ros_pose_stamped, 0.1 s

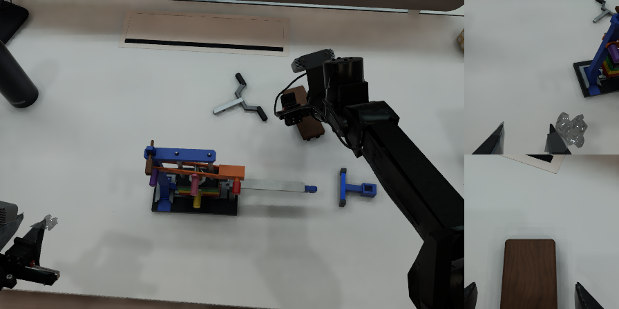R 617 -128 54, 65 25 -72, 36 -93 0, 69. L 287 286 209, 80 -14 -58, -18 -98 0, 32. Camera 149 0 765, 42 2 -91, 5 -100 0
right_pose: {position: {x: 0.6169, y: -0.1278, z: 0.0543}, orientation: {x: -0.913, y: -0.168, z: -0.366, w: 0.069}}
right_gripper: {position: 0.0691}
left_pose: {position: {x: 0.2873, y: 0.2860, z: 0.2095}, orientation: {x: 0.884, y: -0.080, z: 0.459, w: 0.040}}
left_gripper: {position: 0.0316}

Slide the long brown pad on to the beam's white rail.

right_pose: {position: {x: 0.6199, y: -0.1271, z: 0.0561}, orientation: {x: -0.909, y: -0.167, z: -0.375, w: 0.071}}
right_gripper: {position: 0.0698}
left_pose: {position: {x: 0.2873, y: 0.2859, z: 0.2095}, orientation: {x: 0.884, y: -0.080, z: 0.458, w: 0.040}}
left_gripper: {position: 0.0327}
